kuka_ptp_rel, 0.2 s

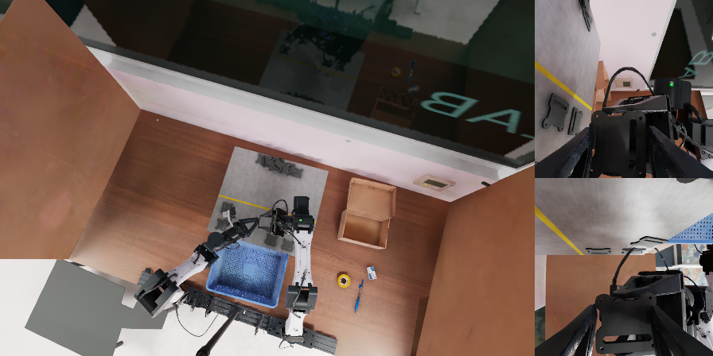R joints 14 123 113 -74 -59 99, 379 1 220, -17 85 -50, -98 -18 3, 45. L joints -26 87 33 51 17 -89, 374 24 226, 75 -66 -5, 4 -3 100, 43. Camera 228 -86 1475, 25 10 -96, 31 -95 -1

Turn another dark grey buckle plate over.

R: PTP_REL {A1 -1.19, A2 0.80, A3 1.45, A4 -3.44, A5 0.09, A6 -5.30}
R: GRIP(0.0)
L: PTP_REL {A1 1.41, A2 -1.93, A3 0.18, A4 -3.20, A5 0.47, A6 1.82}
L: GRIP(70.4)
